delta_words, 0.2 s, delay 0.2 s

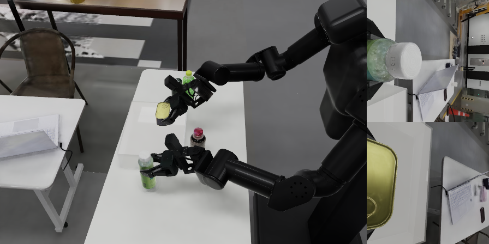R -91 913 964, -76 65 -3, -3 0 100, 102. L -136 919 700, -93 34 11, 12 -1 99, 49. Camera 1050, 0 70 71, 100 0 0

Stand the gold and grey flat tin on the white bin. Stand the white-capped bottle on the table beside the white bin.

R left 19 down 22 near 21 ccw 1 close 41 L right 1 down 17 away 3 tipaway 0 close 43
